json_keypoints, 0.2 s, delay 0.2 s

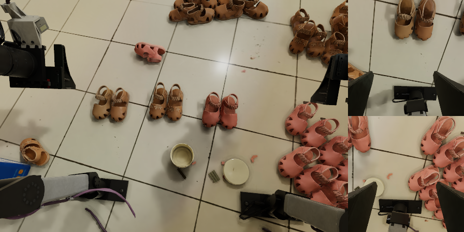R 275 -347 305, 47 3 -88, 2 -100 -2, 86. L 273 362 304, 46 2 -89, 2 -100 -1, 86. Camera 57 0 707, 34 8 -94, 9 -99 -5
{"right": {"points": [218.1, -350.1, 410.8, 274.0, -294.1, 306.2, 275.8, -399.9, 304.1]}, "left": {"points": [217.9, 359.9, 410.6, 274.3, 308.6, 303.8, 271.9, 415.0, 304.4]}}

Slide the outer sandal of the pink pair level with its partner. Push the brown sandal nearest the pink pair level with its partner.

{"right": {"points": [217.7, -349.9, 410.7, 273.4, -293.4, 306.1, 275.2, -399.9, 303.8]}, "left": {"points": [214.3, 356.6, 410.0, 269.5, 301.7, 304.1, 268.1, 408.7, 302.1]}}
